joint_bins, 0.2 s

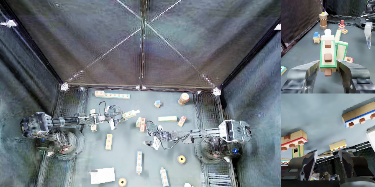R joints -5 -4 44 -13 1 33, 28 -46 110, 6 74 -67, -92 30 25, 49. L joints 28 -9 57 18 -26 -12, 162 95 139, 29 -87 -40, -95 -31 -1, 31. Camera -220 6 1246, 44 0 -90, 3 -100 2

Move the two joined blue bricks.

136 142 97 125 171 176 217 150 150 116 149 136 114 0
